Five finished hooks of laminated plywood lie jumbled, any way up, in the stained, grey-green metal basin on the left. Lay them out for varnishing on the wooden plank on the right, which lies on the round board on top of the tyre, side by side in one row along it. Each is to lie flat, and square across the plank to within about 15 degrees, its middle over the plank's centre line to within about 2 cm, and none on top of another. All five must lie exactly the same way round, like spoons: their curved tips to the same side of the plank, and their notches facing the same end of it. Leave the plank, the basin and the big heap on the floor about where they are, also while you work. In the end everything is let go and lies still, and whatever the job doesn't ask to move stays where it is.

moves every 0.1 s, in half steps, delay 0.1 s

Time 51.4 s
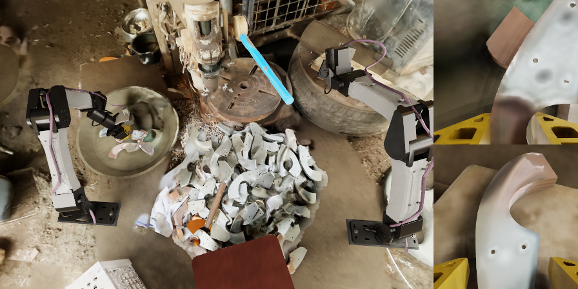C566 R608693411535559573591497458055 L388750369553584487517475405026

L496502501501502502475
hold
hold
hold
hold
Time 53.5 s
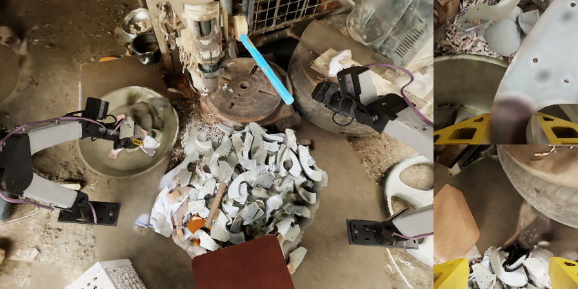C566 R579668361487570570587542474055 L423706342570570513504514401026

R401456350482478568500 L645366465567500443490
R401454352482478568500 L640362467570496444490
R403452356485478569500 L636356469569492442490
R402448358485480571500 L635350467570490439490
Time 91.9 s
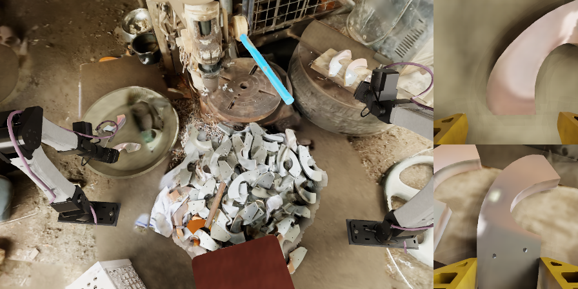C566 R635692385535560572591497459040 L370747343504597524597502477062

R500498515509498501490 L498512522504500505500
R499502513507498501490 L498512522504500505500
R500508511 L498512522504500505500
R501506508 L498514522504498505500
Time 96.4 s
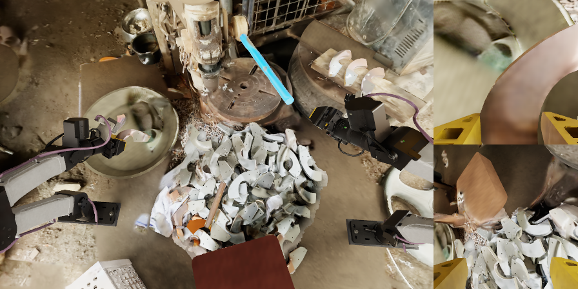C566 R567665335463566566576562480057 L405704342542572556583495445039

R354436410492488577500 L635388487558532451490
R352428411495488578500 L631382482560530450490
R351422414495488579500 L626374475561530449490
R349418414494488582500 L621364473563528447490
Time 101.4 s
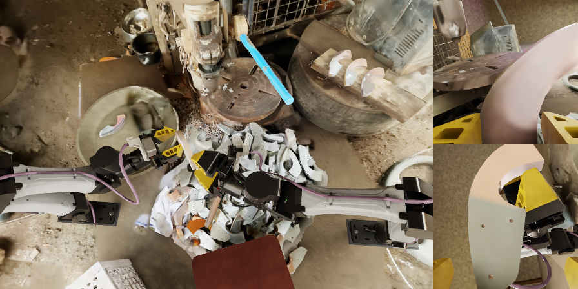C566 R479646298412506547497598482077 L468655320589485542544515412039

R487494520
R487494520
R489492520
R494494517
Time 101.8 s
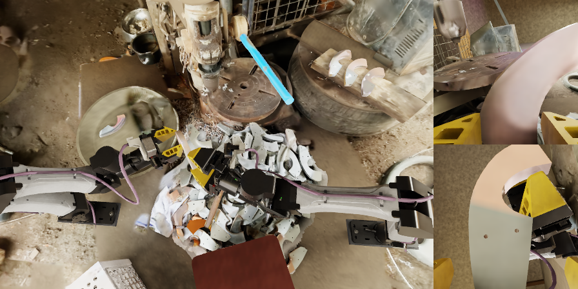C566 R477646300412505547496598483077 L468655320589485542544515412039

R499496513
R500498511
R499498509
R501498508
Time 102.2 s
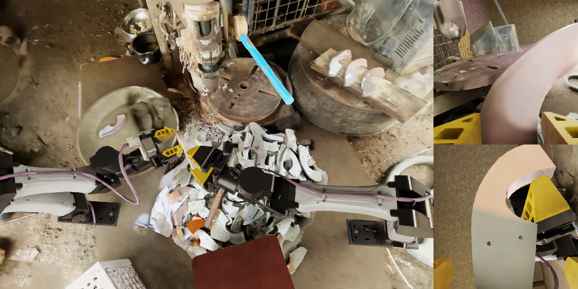C566 R476645301412505548497598483077 L468655320589485542544515412039

R500498504
hold
hold
hold
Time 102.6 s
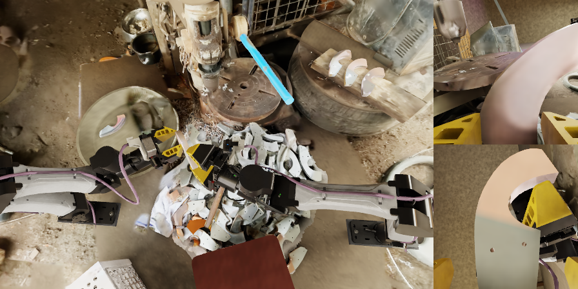C566 R476645302412505548497599484077 L468655320589485542544515412039

hold
hold
R500500500501502502460
R500500500501502502460
R500500500501500502460
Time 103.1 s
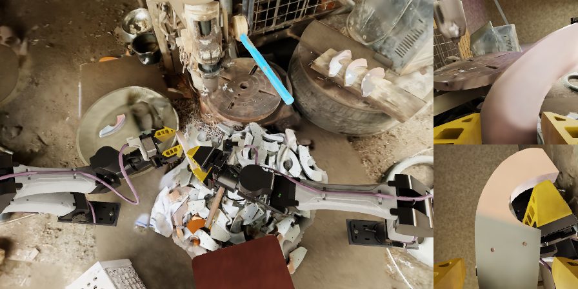C566 R476645302412505548497599484049 L468655320589485542544515412039

R500496500501500502461
R500496500501500502462
R502496499501500502462
R500498500501500502462 L501500502500500500524
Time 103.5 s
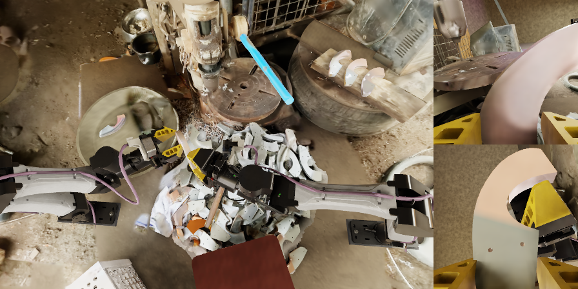C566 R476645302412506548497599484038 L468655320589485542544515412039

R500498500 L501500502500500500524
R500498500 L500500500500500500522
R502496499
R502494499
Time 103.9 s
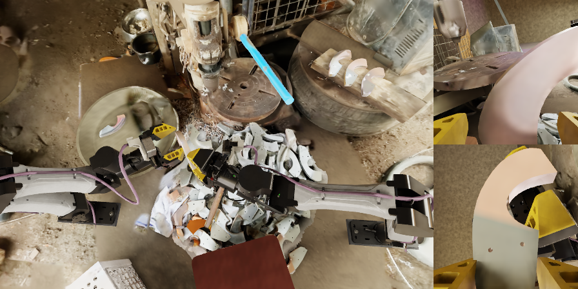C566 R476646302412506548498599484038 L468655320589485542544515412062

R502496499
hold
hold
L492502497
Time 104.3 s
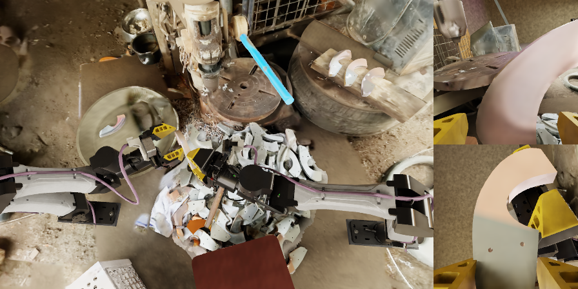C566 R476645302412505548496599484038 L468655320589485542544515412062

L482504492
R516500491 L464510485
R528500484 L451514479
R559498476 L433522488496498501500
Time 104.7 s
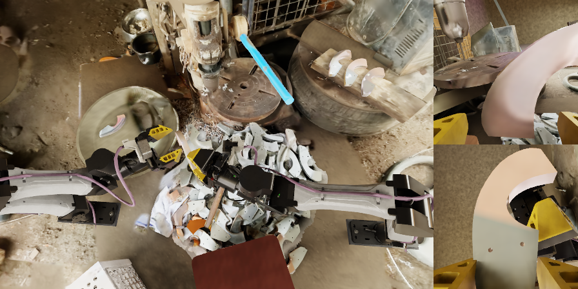C566 R477649301412507547499599483038 L463655317589484542545515412062

R585474470499502503490 L423530501493496503500
R619458465501504504490 L414548533480488510500
R636452462504506500490 L416562553469484515500
R655470468506512487490 L424572567456478520500
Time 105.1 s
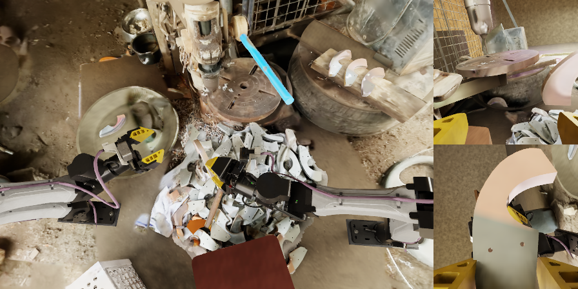C566 R491653298413513548505598483038 L450656320586482548551513415062

R663490475506516472490 L432586571445476524500
R670516483504518457490 L439596572437474525500
R675536490504520447490 L438596577435472526500
R680556496504522436490 L438584577435472522500
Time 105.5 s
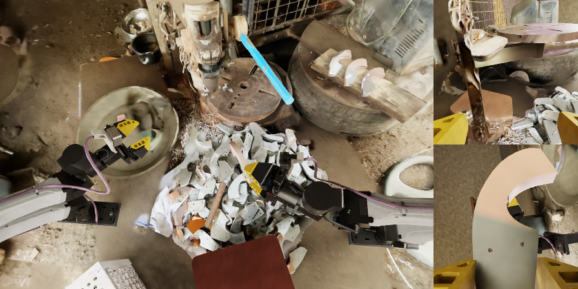C566 R516648293417519553512598485038 L436664332577500564564501423062

R682568502504524429490 L436576576438470518500
R686576511504524425490 L437576573438470518500
R693580519503524423490 L434576572440470516500
R697580533505524422490 L433578568440468516500
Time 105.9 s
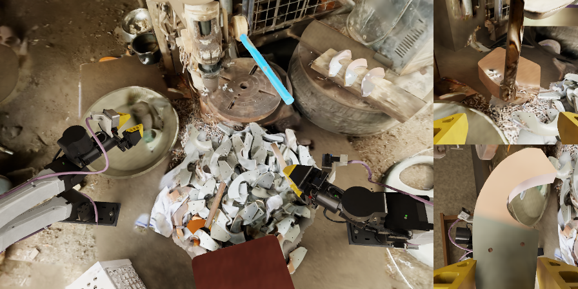C566 R541651293429536560534593484038 L425673346562525575578489439062

R701578544505524422490 L429576565441468515500
R701574559505524421490 L430570561443468514500
R694570564505522421490 L425572560445466514500
R684564570501518422490 L424576557446464515500
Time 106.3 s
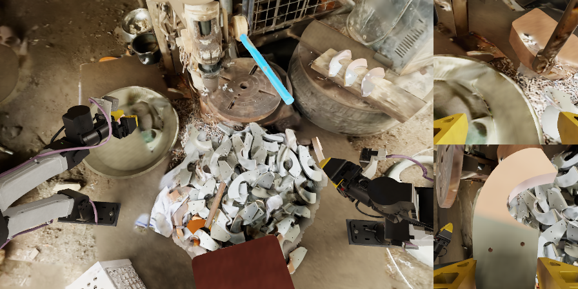C566 R569658301451552570557580480038 L414684358545550574589482459062

R671562571496512422490 L420578554446462515500
R656554577495506424490 L417580551446462515500
R640550579494500427490 L414580550447460517500
R626544587494496431490 L412582544445460518500
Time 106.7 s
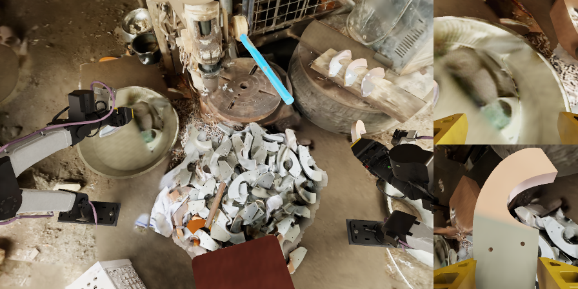C566 R598664317484562577575558469038 L402695369528571565596481480062

R611534600495496435490 L412586540445458518500
R602522614499496438490 L412586533445458518500
R600512624502498441490 L414588526445458518500
R598502631508500445490 L418584520448462517500
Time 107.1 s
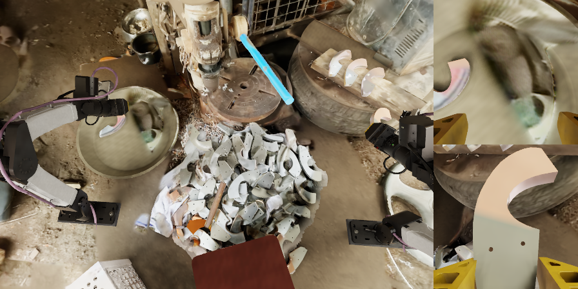C566 R619673333511569572588527460038 L391706379510586550599487503062

R598488635513502447490 L422582514452466515500
R590468632520502458490 L429578507460472512500
R583460626521504466490 L438574501466478512500
R570468603518504475490 L453568495473484509500
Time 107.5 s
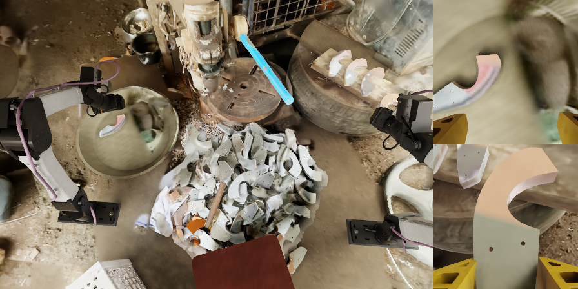C566 R635680354529566569591504459038 L379719386497594533598496520062

R559478586517502482490 L464562495479488506500
R538490556513502488490 L475550493484492504500
R521496537512502493490 L481540495488494503500
R507488523512500497490 L485528495490494502500
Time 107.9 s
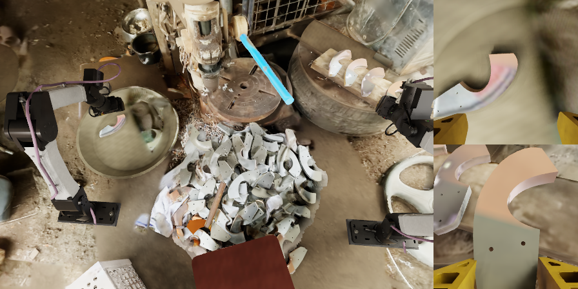C566 R642682362534562571591498458038 L377725386495596528597499523062

R506484515508502499490 L486520497493494503500
R505490507 L487516494494496502500
R505496502 L486514493494496502500
R505496502 L488514492493496503500
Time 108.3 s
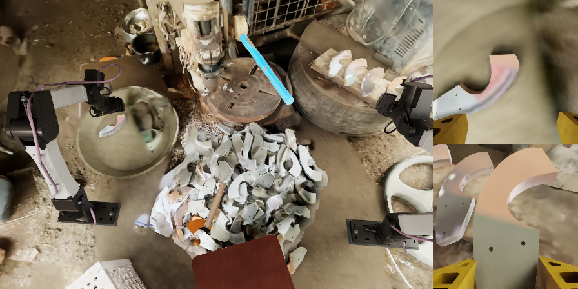C566 R642681365534559573591499459038 L376726387495596528597499523062

R505496502 L487516488490496502500
R505496502 L489514489492496501500
R505494502 L492512490492496501500
R503494503 L497504493
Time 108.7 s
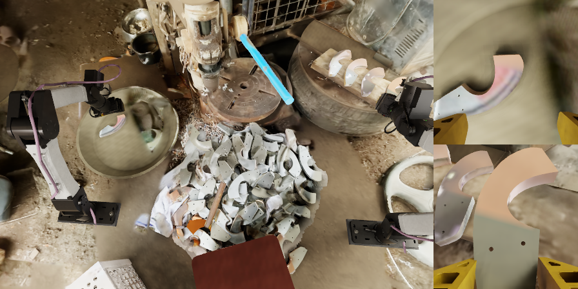C566 R643681364534559573591499459038 L375728386494596526597500524062

R503494501
R503494501
hold
hold
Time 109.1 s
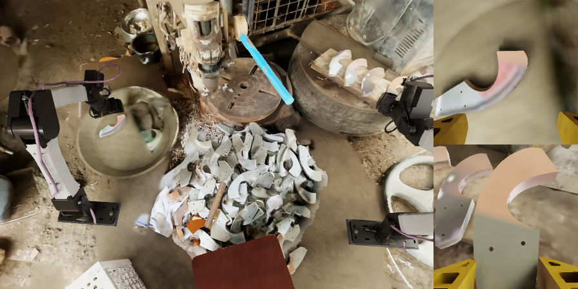C566 R643680365534559573591499458038 L374728386493597524597501525062

hold
hold
hold
hold
hold
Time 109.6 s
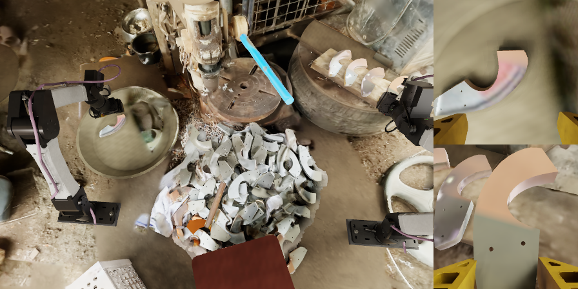C566 R643680365535559573591499458038 L374728386493597524597501525062

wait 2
R504506509 L502516506
R510510520 L500532511
R517520536 L499558518503500501500
R520524550 L499574524505500502500
R515516548504496499490 L499562524508500503500
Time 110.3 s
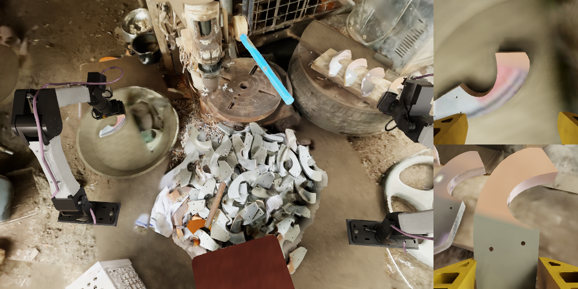C566 R646684368537561570589498455038 L374736386493597522597501525062

R508516542506492498490 L497552529510500503500
R503514535507492497490 L496540532510500503500
R500516532507492497490 L496538532510500503500
R498512527506494500490 L497530525507502501500
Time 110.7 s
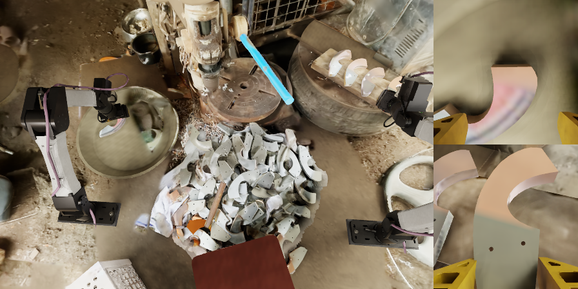C566 R649688372537561570589497455038 L374744389492597523597502526062

R495510519506494500490 L497526519507502501500
R495506515506494500490 L498520516505502502500
R494510513506494500490 L498520516
R495516509504494500490 L497520514
